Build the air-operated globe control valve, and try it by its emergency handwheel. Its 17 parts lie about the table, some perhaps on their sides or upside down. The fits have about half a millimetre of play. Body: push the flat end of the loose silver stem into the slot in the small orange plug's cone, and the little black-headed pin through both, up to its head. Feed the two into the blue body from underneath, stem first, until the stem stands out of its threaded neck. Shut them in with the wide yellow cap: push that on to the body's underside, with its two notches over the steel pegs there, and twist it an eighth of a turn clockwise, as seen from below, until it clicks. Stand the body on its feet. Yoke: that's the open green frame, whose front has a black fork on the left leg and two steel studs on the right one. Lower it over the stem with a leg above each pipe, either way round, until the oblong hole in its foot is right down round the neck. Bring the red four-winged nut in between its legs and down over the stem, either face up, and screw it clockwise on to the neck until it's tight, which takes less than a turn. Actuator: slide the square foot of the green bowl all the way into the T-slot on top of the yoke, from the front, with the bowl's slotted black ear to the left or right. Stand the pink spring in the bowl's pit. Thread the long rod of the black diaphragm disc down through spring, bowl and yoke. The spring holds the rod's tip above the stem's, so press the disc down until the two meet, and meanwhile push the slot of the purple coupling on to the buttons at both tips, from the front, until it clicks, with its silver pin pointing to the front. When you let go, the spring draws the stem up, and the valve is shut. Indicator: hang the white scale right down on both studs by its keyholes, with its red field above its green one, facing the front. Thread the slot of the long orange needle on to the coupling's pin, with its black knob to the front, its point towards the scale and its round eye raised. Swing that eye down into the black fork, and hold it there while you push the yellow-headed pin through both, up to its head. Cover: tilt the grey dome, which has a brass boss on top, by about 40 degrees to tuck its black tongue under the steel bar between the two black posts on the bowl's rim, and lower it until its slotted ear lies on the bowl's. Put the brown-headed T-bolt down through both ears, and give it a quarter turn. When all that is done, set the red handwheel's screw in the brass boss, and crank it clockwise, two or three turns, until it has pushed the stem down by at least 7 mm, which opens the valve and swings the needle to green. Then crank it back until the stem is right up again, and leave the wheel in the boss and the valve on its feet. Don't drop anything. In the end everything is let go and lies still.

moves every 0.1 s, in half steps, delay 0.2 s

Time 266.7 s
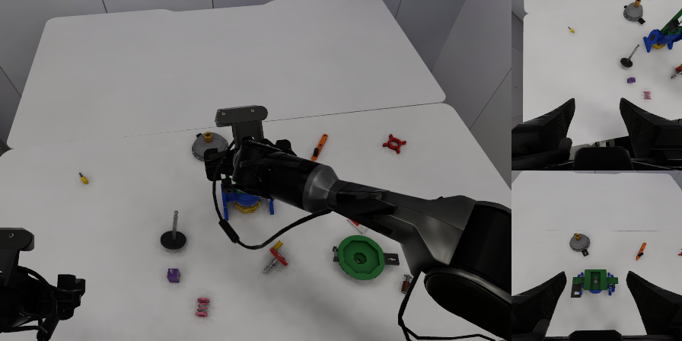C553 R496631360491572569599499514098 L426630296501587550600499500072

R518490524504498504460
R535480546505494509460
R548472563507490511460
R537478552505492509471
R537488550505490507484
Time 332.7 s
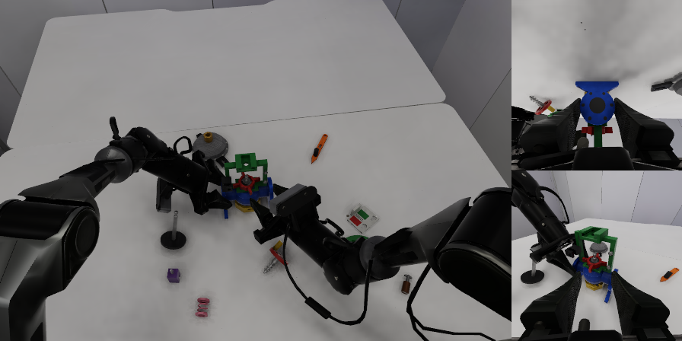C553 R507646350442528576580502560060 L485661357564576509486500599052

R574514467479490486521
R574518464480492484506
R575520458480494484500
R573524457482494482500
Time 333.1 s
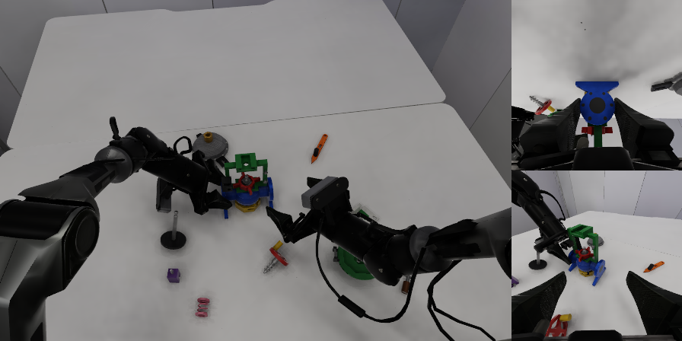C553 R518645346440537571577502564098 L485661357564576509486500599052

R571528455482496482500
R571530453482496480500
R569530453482498480500
R570534449482500480500
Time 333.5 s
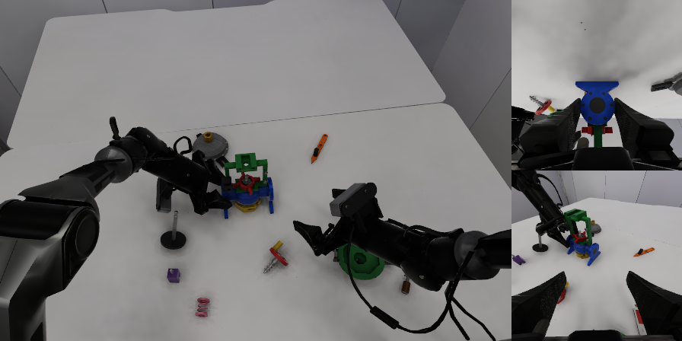C553 R530647340442548566575502566098 L485661357564576509486500599052

R568538449482500480500
R564536450482500482500
R546528465487500487500
R535528470487500487500
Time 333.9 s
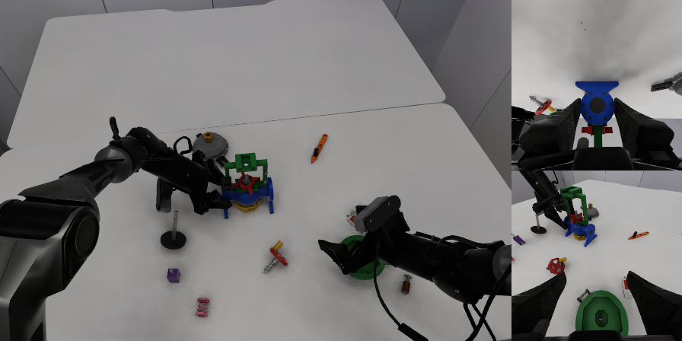C553 R542651331447559560575500566098 L485661357564576509486500599052

R531528473489502489500
R531528475487502489500
R527526477489502489500
R522524480491502491500
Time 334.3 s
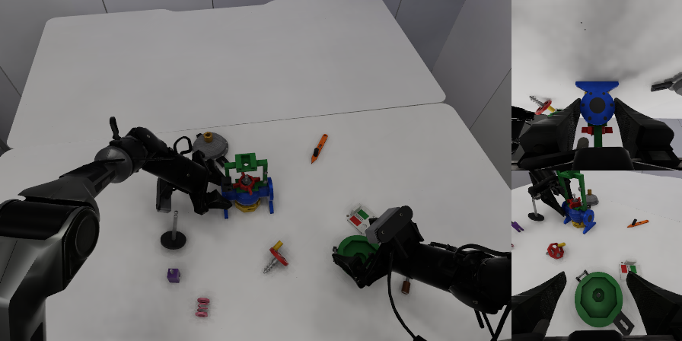C553 R547654326449564557575500566098 L485661357564576509486500599052

R520522484491502491500
R520520486493502491500
R520518486493502491500
R520518486493502493500
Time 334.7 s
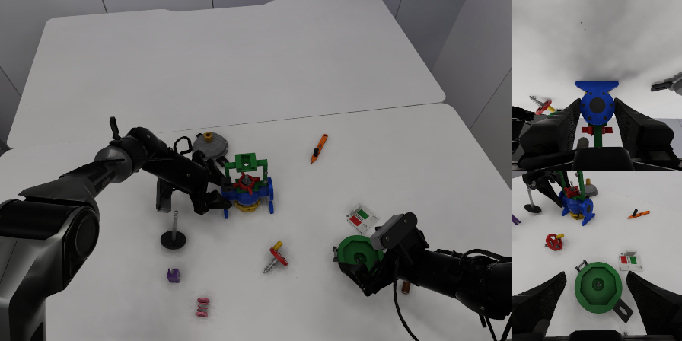C553 R550656324452568556576500566098 L485661357564576509486500599052

R517518488493500493500
R513514491495500493500
R509512493494500495500
R509510495496502496500
